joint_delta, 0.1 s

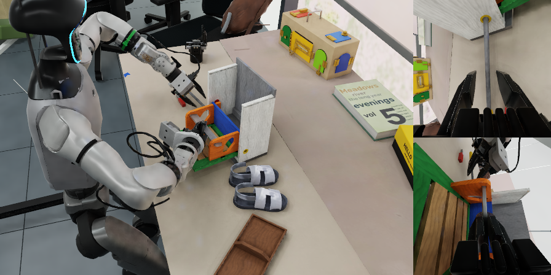R joints -59 -51 82 -1 -16 -7 -18, 315 31 93, 45 88 -17, 23 7 97, 6. L joints -67 82 -89 -6 -34 11 -10, 340 207 47, 63 -28 -73, -78 -25 -58, 35. Camera 159 -756 767, 16 73 -67, 98 -21 0

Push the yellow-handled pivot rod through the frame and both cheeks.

R500500500500500500500494 L540534492581520359473501
